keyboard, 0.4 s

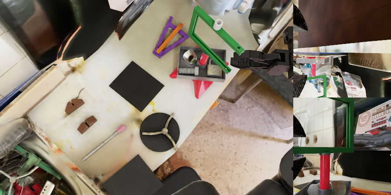R 283 874 415, -100 -1 9, -1 100 0, 32. L -18 1040 -41, 9 0 100, 0 -100 0, 69. Camera 1040, 0 95 31, 100 0 0

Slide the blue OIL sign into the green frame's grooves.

R> z4 L> d2 w37 x69
